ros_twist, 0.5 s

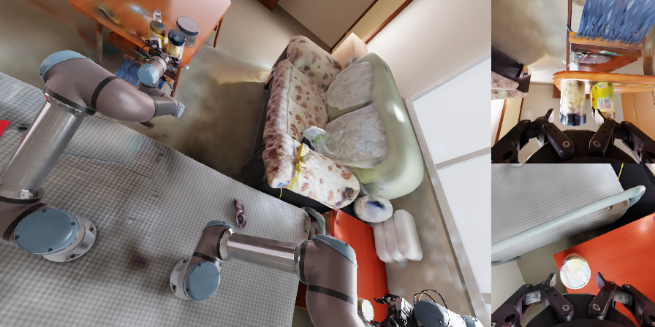R 88 -963 147, 0 0 -100, 92 -39 0, 87. L 932 344 47, 97 12 -21, -12 99 0, 88. Camera -6 -12 801, 55 -25 -79, 26 -85 45

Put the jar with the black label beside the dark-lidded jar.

right_twist: {linear: {x: 0.000, y: 0.000, z: 0.000}, angular: {x: 0.00, y: 0.00, z: 0.00}}
right_gripper: {position: 0.088}
left_twist: {linear: {x: 0.046, y: 0.002, z: -0.033}, angular: {x: 0.00, y: 0.00, z: 0.00}}
left_gripper: {position: 0.088}
